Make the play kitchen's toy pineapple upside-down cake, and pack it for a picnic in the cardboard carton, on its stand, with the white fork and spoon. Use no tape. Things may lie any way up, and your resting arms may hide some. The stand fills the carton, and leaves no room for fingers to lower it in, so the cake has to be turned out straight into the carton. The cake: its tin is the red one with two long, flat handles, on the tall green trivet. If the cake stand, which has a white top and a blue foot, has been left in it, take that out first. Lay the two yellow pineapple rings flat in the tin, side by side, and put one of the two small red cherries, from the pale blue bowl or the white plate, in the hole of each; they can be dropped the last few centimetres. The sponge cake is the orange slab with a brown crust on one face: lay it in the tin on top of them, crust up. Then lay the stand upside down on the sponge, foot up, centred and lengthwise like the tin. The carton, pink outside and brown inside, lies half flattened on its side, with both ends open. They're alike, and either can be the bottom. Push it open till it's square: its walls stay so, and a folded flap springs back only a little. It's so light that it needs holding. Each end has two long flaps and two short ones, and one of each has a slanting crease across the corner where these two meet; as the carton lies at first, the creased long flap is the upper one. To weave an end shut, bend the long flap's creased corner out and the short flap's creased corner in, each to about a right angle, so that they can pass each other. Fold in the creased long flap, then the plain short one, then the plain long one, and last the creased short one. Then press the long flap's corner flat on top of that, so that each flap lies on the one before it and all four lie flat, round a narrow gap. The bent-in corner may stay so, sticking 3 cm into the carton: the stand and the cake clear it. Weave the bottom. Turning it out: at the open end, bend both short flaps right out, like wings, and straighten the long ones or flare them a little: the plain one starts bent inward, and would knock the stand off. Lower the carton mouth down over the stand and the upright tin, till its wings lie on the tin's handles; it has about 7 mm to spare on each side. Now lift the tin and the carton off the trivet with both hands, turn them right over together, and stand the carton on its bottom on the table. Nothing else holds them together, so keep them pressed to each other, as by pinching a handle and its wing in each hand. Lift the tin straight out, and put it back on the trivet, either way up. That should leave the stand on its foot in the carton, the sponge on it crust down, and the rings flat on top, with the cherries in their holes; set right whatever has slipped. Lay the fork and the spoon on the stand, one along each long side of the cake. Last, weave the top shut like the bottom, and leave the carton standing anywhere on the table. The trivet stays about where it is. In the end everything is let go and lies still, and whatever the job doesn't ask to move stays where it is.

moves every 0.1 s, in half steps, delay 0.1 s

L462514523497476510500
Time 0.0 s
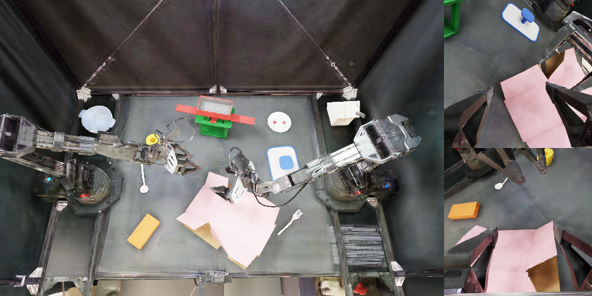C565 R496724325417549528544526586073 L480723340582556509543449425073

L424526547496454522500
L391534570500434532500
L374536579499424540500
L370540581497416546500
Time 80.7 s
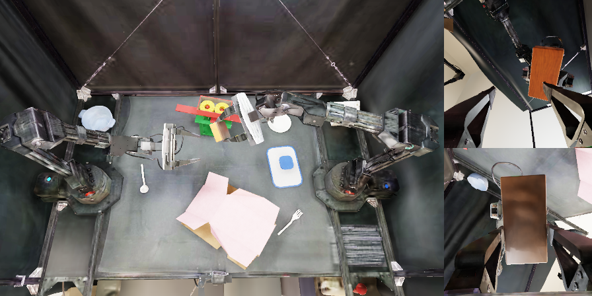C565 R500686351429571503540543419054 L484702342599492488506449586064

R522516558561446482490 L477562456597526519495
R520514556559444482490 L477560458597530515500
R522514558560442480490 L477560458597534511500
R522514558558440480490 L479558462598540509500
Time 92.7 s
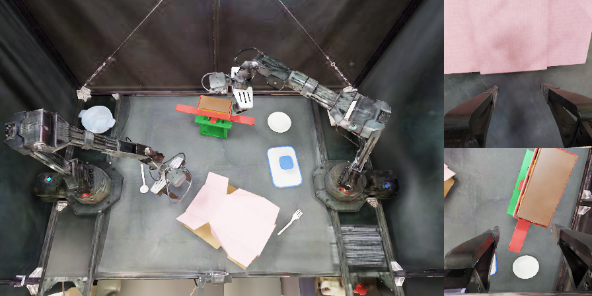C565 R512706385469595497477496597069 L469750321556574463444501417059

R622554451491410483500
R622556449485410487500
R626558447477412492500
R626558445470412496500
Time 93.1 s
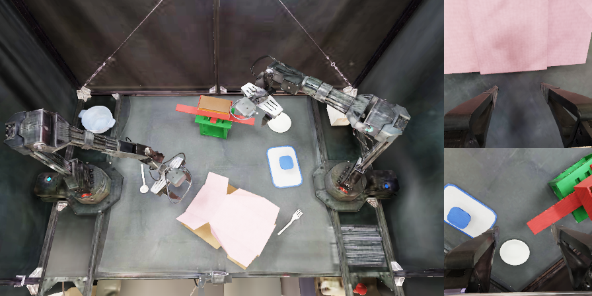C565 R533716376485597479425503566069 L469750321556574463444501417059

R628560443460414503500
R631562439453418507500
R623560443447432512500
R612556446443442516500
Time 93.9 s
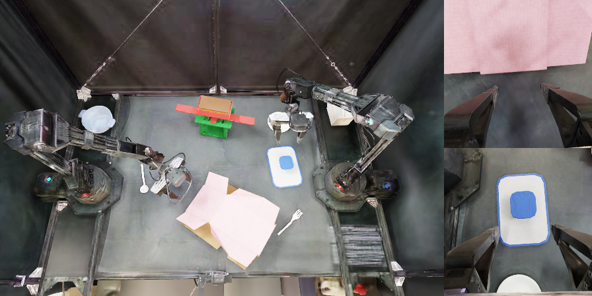C565 R563733363506578438400500491069 L469750321556574463444501417058

R495522484
R501518484494500498500
R503512486494500496500
R505506488494500496500
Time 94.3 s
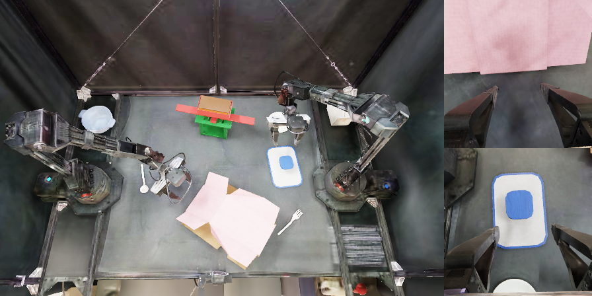C565 R561736362505578438400499490069 L469750321556574463444501417058

R505506490494500496500
R505504490494500496500
R505504490494500498500
R505504490494500498500
R505504490494500496500
R505504492494500496500
R505504492494500496500
R505504492494500496500
R505504490494500496500
R505504490494500496500
R505504492494500498500
R505504492494500498500
R505504492494500496500
R505504492494500496500
R505504492494500496500
R507504490494500496500
R507504492494498496500
R507504492494500496500
R507504492494500496500
R505504490494500496500
R505504492494500496500
R505504492494500496500
R505504492494500498500
R507518482494500496500
R508532471494498496500
R511546461494498496500
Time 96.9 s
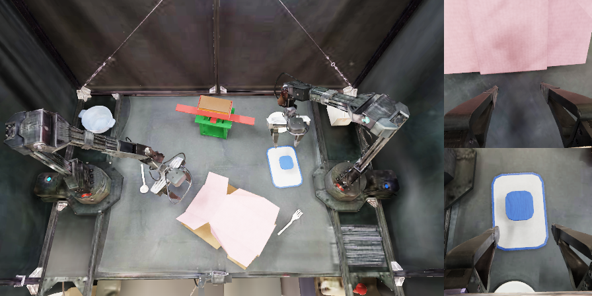C565 R561737361505578438400499491069 L469750321556574463444501417058

R511552457494498498500
R511550457494500496500
R511546457492500495500
R509540461492498495500
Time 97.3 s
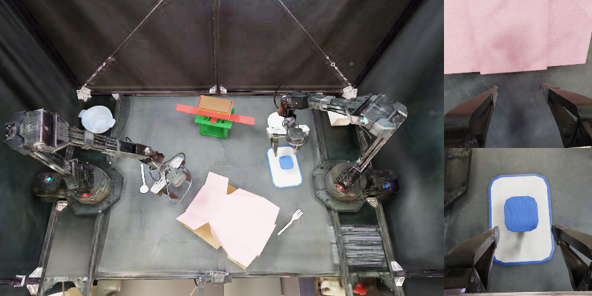C565 R562745355505578438400499490069 L469750321556574463444501417058

R509536465494498498500
R510526473494500496500
R510518477494500496500
R509510483494500496500
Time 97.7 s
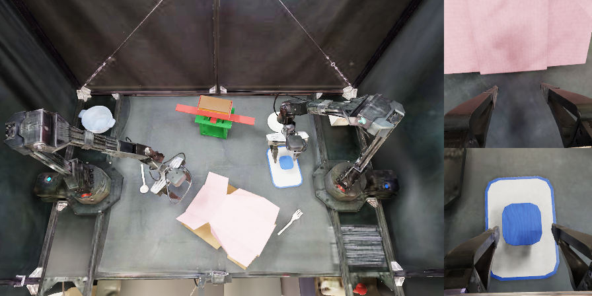C565 R563750352505578438401498490069 L469750321556574463444501417058

R509508487494500496500
R509504489494500496460
R507504488494500496460
R509504489492500495460
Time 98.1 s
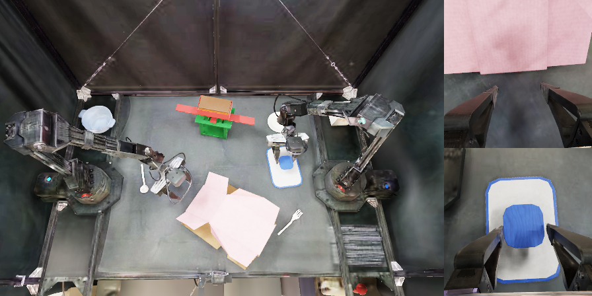C565 R563750351505578438401499490053 L469750321556574463444501417058

R509504489492500495460
R509504489492500495460
R509504489492500495460
R507492488492500495490
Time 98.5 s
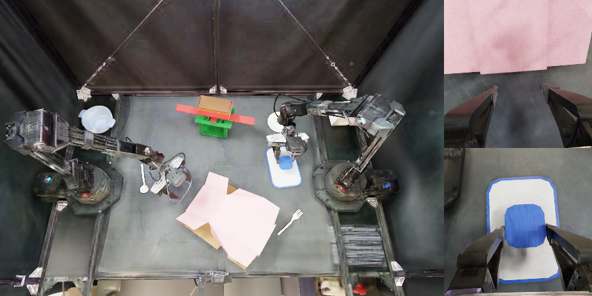C565 R563750351505578438401499490051 L469750321556574463444501417058

R507482490494500496490
R498448498502504498490
R490418505510508501490
R460390525531524510490
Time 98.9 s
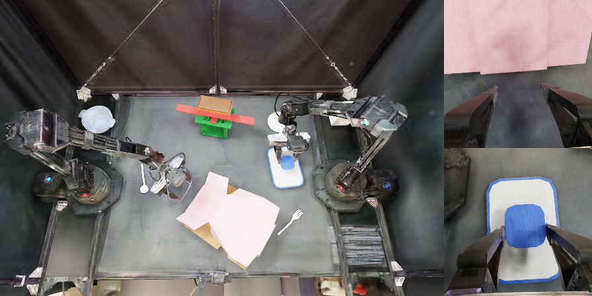C565 R563745350505577437400500491051 L469750321556574463444501417058

R437376538549538518490
R418370550553552522490
R408370557546562523490
R397376563532572522490
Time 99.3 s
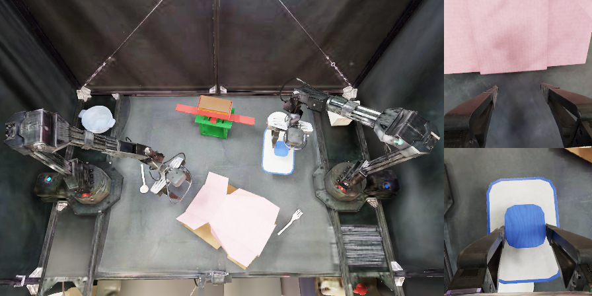C565 R553725357485591461402490516051 L469750321556574463444501417058

R391380568524578524490
R382388572510584525490
R380394573502588528490
R376410575490590527490
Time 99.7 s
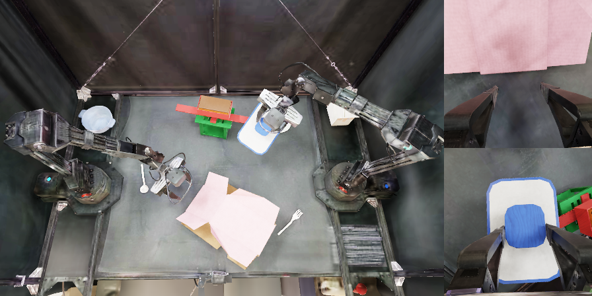C565 R535705369460591487424475560051 L469750321556574463444501417058

R374424577482590527490
R374444577472588528490
R374456577468588528490
R378476575464584527490
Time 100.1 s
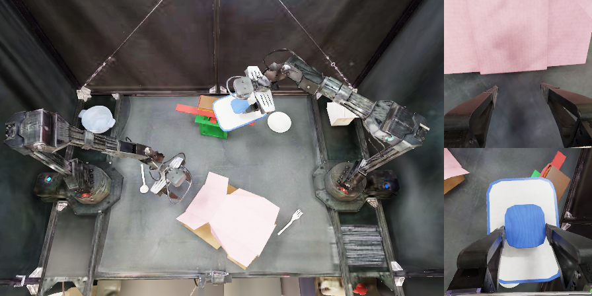C565 R514694381445583503474480594051 L469750321556574463444501417058

R381490569464578527490
R414506550474554520490
R444512532487532513490
R471508516495514508490
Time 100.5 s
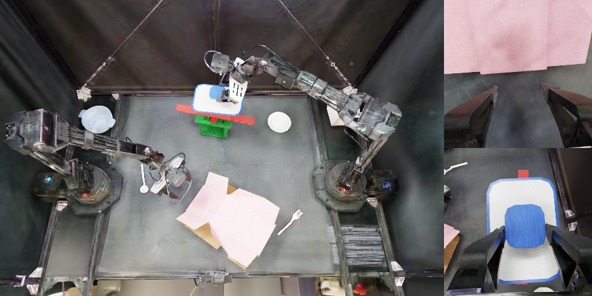C565 R498696392439578511518500598051 L469750321556574463444501417058

R483500509500506506490
R490492503502502506490
R492490501
R494492500
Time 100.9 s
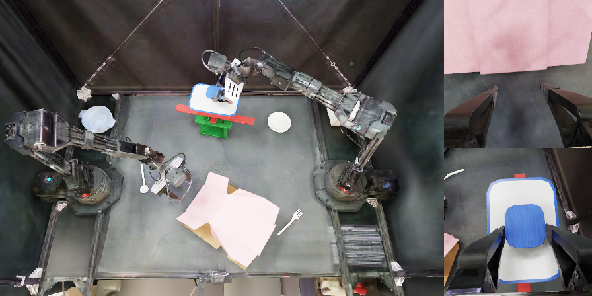C565 R496697393438577513521501598051 L469750321556574463444501417058

R494492500
R494492500
R494492500
R494492500
R494492500
R496492500
R496492500
R498494500
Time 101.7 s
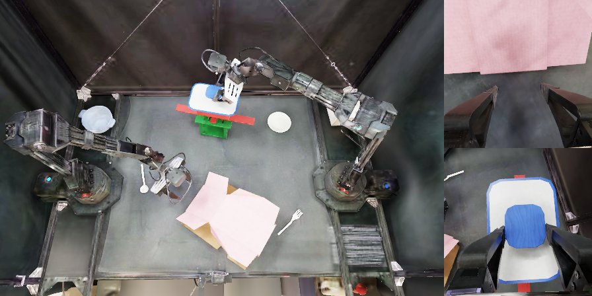C565 R495697393437577513521501598051 L469750321556574463444501417058

R498494500
R498494500
R498494500
R498494500
R498494500
R498494500
R498496500
R500496502
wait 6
R502506500
R504514498500502500490
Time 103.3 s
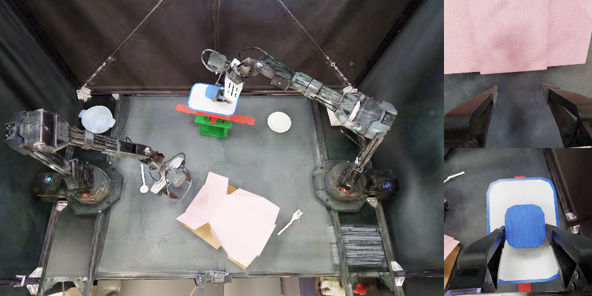C565 R495697393437576513522501598051 L469750321556574463444501417058

R504516498
R506516498
R506514496
R508516497
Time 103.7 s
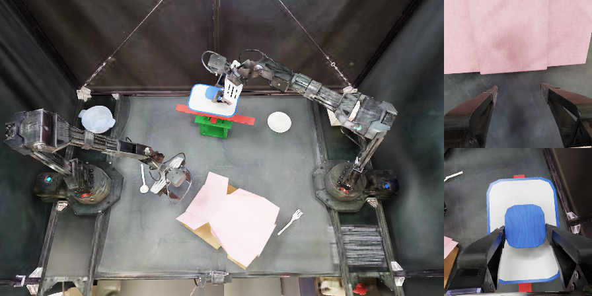C565 R495699393437577514523501597051 L469750321556574463444501417058

R506514496
R504514496
R504510498
R504508496
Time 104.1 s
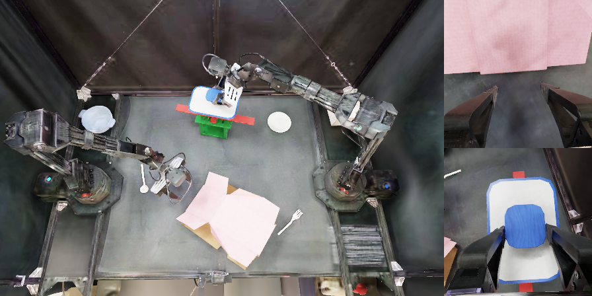C565 R495702393437577514523502597051 L469750321556574463444501417058

R504506496
R504502496
R504500496
R504500496
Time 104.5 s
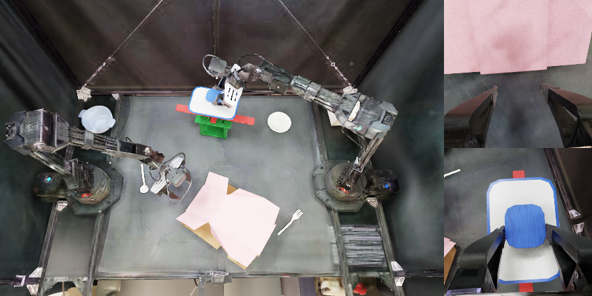C565 R495703393437577514524502597051 L469750321556574463444501417058

R504500496
R504500496
R504498496
R504498496
R504498498
R504500498
R504500498
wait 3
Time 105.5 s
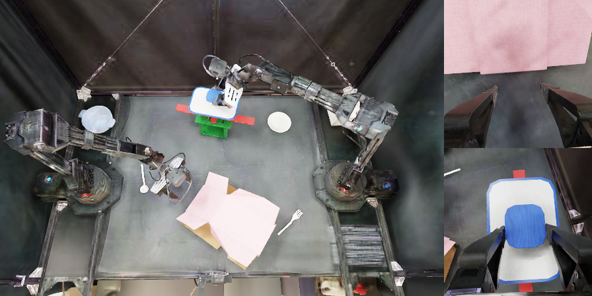C565 R496703393437577514523502597051 L469750321556574463444501417058

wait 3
R500502500
R500504500
hold
hold
R500502500500500498523
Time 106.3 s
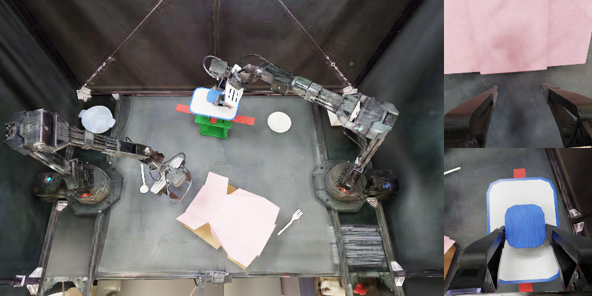C565 R496703393437577513523501597051 L469750321556574463444501417058

R500502500500500498523
R498498500500502500519
hold
hold
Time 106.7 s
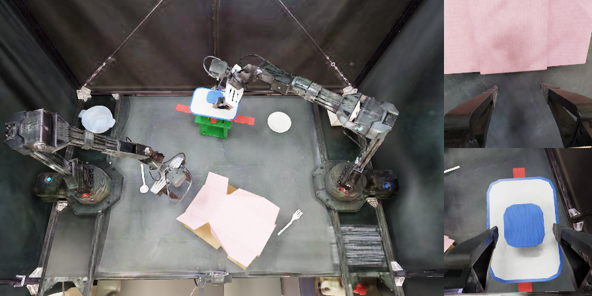C565 R496704393438577514523501597072 L469750321556574463444501417058

hold
R496498500
hold
hold
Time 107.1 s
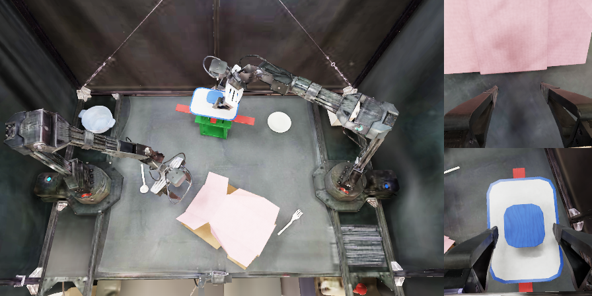C565 R496703393438577514523501597072 L469750321556574463444501417058

R498488500
R498478500
R500458500
R500444498
R511430489500500500500
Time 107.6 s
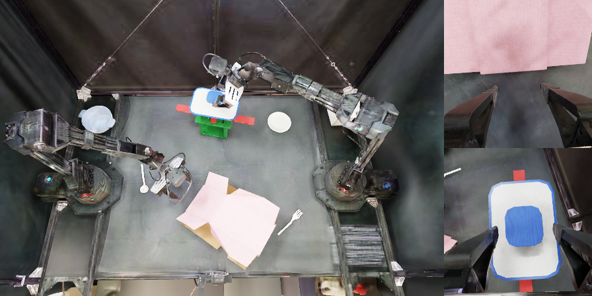C565 R496700393438577514523501597072 L469750321556574463444501417058

R518424479498500498500
R517458433486502493490
R514498393477506488490
R511532356471506484486
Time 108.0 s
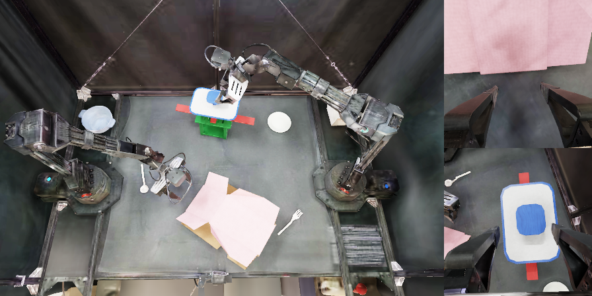C565 R499690386440579511526506596066 L469750321556574463444501417058

R516554341469506480491
R524560341472506476487
R531562344474506474490
R541562347478506472492
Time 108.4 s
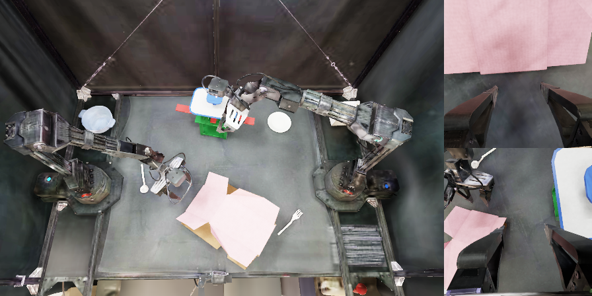C565 R501697358449586498532521592049 L469750321556574463444501417058

R547562347482506471500
R555562348484504469500
R561562352488504469500
R569560357492504469500
